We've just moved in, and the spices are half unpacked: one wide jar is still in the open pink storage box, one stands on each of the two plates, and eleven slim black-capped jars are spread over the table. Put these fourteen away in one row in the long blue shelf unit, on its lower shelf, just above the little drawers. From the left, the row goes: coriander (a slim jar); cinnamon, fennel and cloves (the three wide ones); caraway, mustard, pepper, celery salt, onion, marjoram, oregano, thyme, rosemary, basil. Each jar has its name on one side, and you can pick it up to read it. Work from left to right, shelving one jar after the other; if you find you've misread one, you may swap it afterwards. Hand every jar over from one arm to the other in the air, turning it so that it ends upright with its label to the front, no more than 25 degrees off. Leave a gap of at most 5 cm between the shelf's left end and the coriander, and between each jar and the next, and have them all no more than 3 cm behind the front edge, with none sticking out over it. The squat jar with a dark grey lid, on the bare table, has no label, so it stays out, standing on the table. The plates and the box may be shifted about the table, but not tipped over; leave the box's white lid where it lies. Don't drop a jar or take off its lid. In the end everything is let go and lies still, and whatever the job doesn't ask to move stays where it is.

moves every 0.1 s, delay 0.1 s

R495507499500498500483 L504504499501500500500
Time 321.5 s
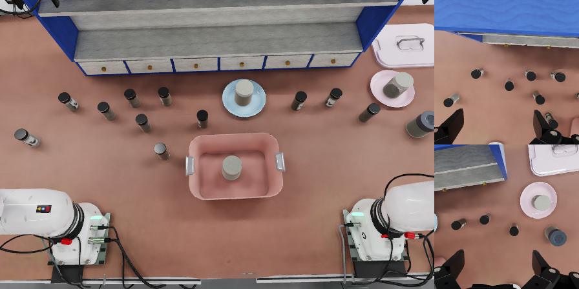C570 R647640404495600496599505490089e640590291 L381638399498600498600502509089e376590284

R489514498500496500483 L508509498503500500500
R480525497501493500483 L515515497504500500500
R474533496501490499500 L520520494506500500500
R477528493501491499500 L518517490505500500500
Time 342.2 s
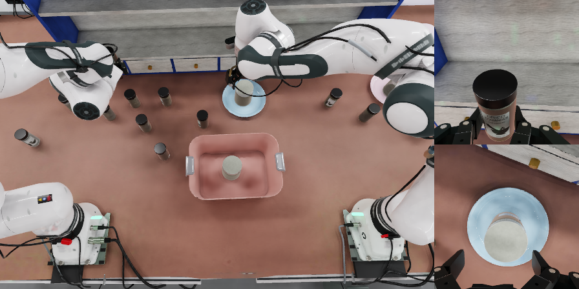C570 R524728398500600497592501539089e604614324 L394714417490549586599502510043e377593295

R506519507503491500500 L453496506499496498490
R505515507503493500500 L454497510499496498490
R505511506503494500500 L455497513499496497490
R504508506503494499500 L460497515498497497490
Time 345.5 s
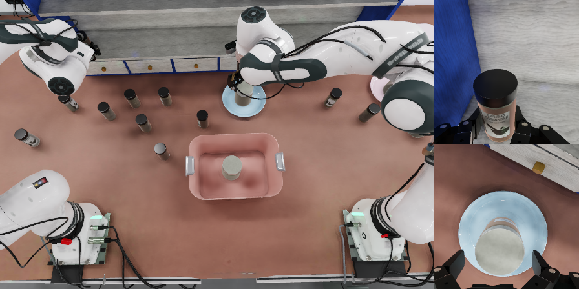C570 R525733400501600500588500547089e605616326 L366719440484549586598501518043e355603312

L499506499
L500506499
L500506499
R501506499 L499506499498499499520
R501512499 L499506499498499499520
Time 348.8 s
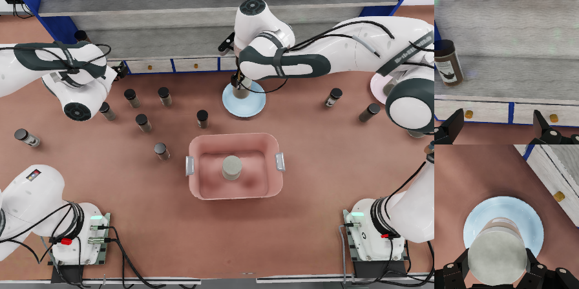C570 R523725401500600500558500582071e606615326 L400715413496552585600498506089e375593293

R506469494499476500490 L528492477504501502500
R506473494499480500490 L522492480504500503500
R506472495499478500490 L526492479504501503500e535497473
R505472494500476499490 L528492479505501503500e533497473
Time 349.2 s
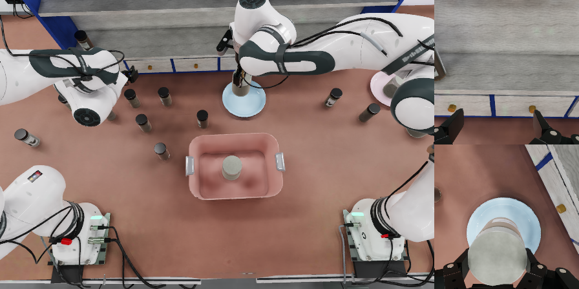C570 R522720400500600500542500591071e607613325 L410715409499552585600498503089e380592291

R505476494500479499490 L521492482505501503500
R504475493500478499490 L523491482505502503500
R503475493499476500490 L524491482505502504500
R504477494499480500490 L517491485505501504500
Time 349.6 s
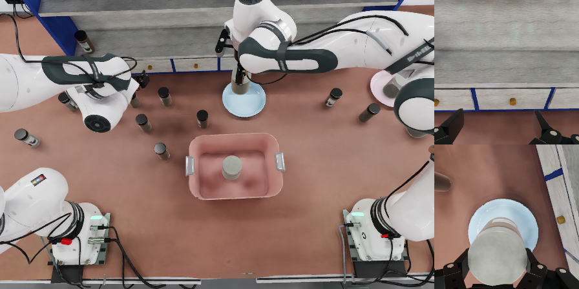C570 R521716400500600500525500597071e608613325 L419715405502552585600497499089e383592289

R504477494499478500490 L522491483505502504500
R503478494500476500490 L526492481506502504500
R503480494500479499490 L520492484506501504500e517498480
R502480493500478499490 L524492483506502504500e516499481
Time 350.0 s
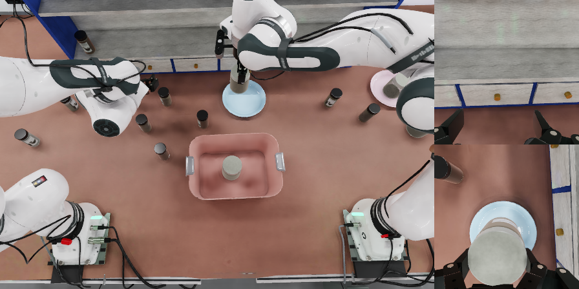C570 R520713400500600500506500600071e608612325 L429715401505552585600497496089e385592288

R501480492499476499490 L528493481505503504500
R501482493499479500490 L521493485505502503500
R500483493499478500490 L523494485505502503500
R499485494500476500490 L527495484504503502500
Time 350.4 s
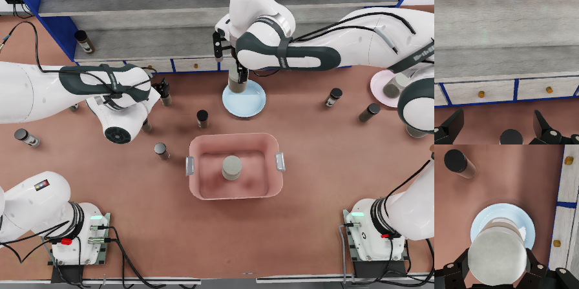C570 R518710398500600500485500599071e608612324 L440713397507550586600498492089e386592287

R500486494499479500490 L523496486504502502500
R498487494499478500490 L529497485504503501500
R497488494499475500490 L533498484503503501500
R497489495499479500490 L527499487502503501500
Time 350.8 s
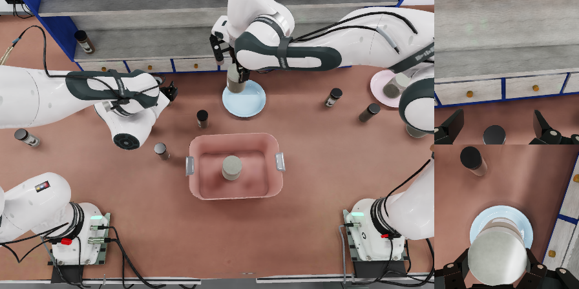C570 R517709397500600501466499594071e608612324 L449713393510549587599499489089e387592287

R495490495499478500490 L532499486502503501500
R494491495499476500490 L536498486502504501500
R495492496499479500490 L531498489502503500500
R493493496498478500490 L535498487502503500500
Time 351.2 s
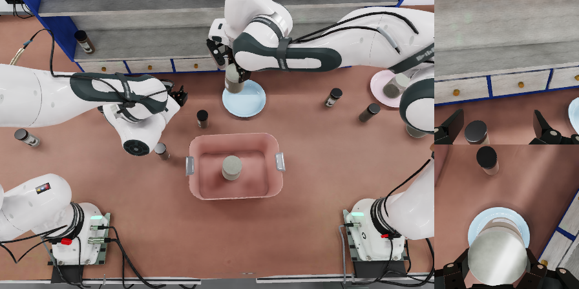C570 R515707396501600502449499586071e608612324 L459712389513548587599500485089e385593292

R493492496498475500490 L537499486502503500500e499507522
R494493496498479500490 L531499488502503500500e501506517
R493492496498478501490 L535499486502504500500
R492492496498475501490 L536499486502504500500
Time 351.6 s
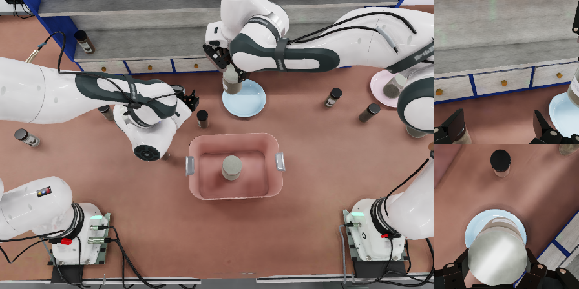C570 R513707395501600501435500576071e608613325 L468712385516548586598500482089e384594297

R494492496498479501490 L529499490502502501500
R493491496499477501490 L533500489502503501500
R492491495499475500490 L537500487502503501500
R493491496499479500490 L530501490502502500500
